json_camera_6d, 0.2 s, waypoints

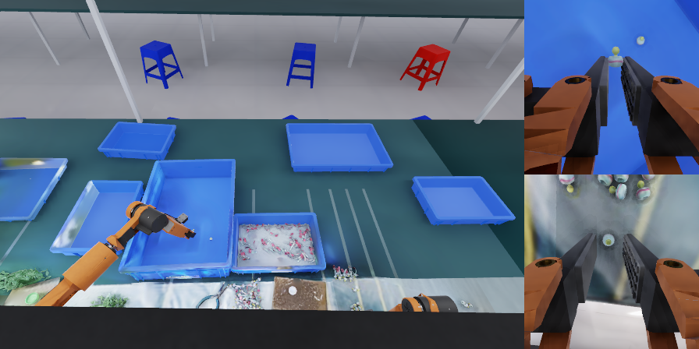R 328 521 799, -2 67 74, 98 -13 15, 23. L -278 229 971, 20 40 89, 81 44 -38, 10. Base. Camera 971, 2 -67 -74
{"right": {"position": [0.328, 0.521, 0.799], "rotation": [-0.199, -0.730, 0.654, 0.980, -0.134, 0.149], "gripper": 0.023}, "left": {"position": [-0.278, 0.229, 0.971], "rotation": [0.545, -0.804, 0.238, 0.813, 0.437, -0.384], "gripper": 0.010}, "base": [0.000, 0.000, 0.000]}

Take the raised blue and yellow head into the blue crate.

{"right": {"position": [0.328, 0.521, 0.799], "rotation": [-0.200, -0.730, 0.653, 0.980, -0.135, 0.149], "gripper": 0.024}, "left": {"position": [-0.274, 0.249, 1.000], "rotation": [0.544, -0.804, 0.239, 0.814, 0.436, -0.385], "gripper": 0.000}, "base": [0.000, 0.000, 0.000]}
